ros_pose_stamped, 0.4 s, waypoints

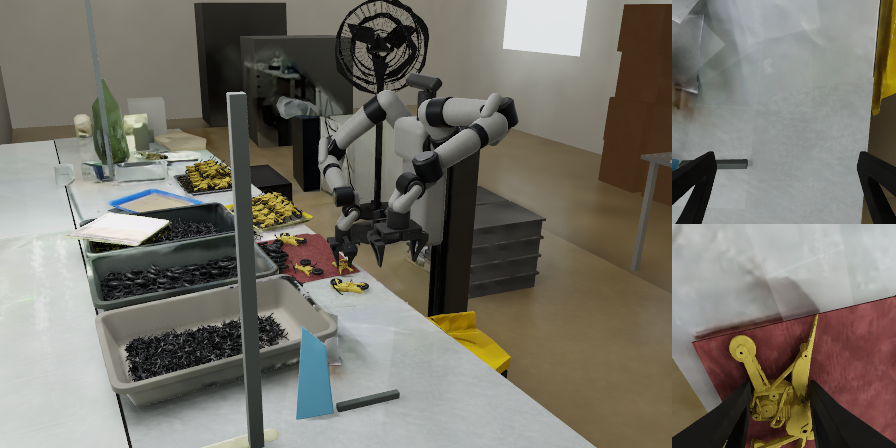R 267 -4 18, -1 0 -100, 99 -13 -1, 37. L 308 487 243, -1 -2 -100, -100 1 1, 89. Camera 900 1706 829, -31 -89 -34, -94 33 0
right_pose: {position: {x: 0.2668, y: -0.0043, z: 0.0177}, orientation: {x: -0.750, y: -0.661, z: 0.004, w: 0.003}}
right_gripper: {position: 0.0370}
left_pose: {position: {x: 0.3077, y: 0.4874, z: 0.2432}, orientation: {x: 0.705, y: -0.709, z: 0.003, w: 0.008}}
left_gripper: {position: 0.0893}

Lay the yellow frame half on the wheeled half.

right_pose: {position: {x: 0.2786, y: -0.0053, z: 0.0508}, orientation: {x: -0.740, y: -0.673, z: 0.006, w: 0.005}}
right_gripper: {position: 0.0325}
left_pose: {position: {x: 0.3077, y: 0.4874, z: 0.2432}, orientation: {x: 0.705, y: -0.709, z: 0.002, w: 0.008}}
